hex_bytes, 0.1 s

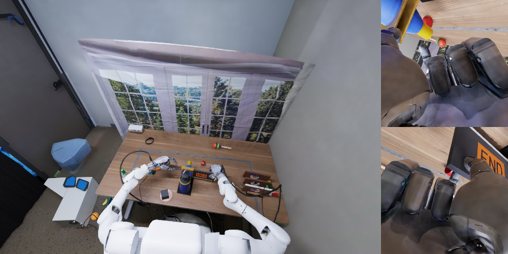R 190 1147 603, -18 98 12, -28 7 -96, 6, tips -39 -160 222, -38 -175 222, -17 -148 123, 4 -150 118, 19 -160 112. L -82 1132 656, 75 64 -15, 19 1 98, 34, tips -70 138 224, -70 182 224, -34 144 124, -13 145 122, 3 152 113. Camera 1280, 3 72 69, 100 -4 0

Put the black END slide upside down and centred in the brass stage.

7E77FD805800800800FFF8008008008008008008008008008008008008008008008008008008008008009D0800800800800800800800800800800800800800800800
